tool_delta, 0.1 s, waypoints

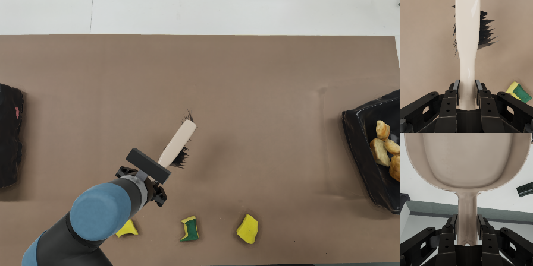R 748 531 82, 64 76 12, -18 -1 98, 28. L -115 676 -23, 9 99 13, 83 0 -56, 21. Camera 874, 2 99 15, 100 -2 0

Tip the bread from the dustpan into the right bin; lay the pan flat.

R505498493500497501472 L499499501499501500479
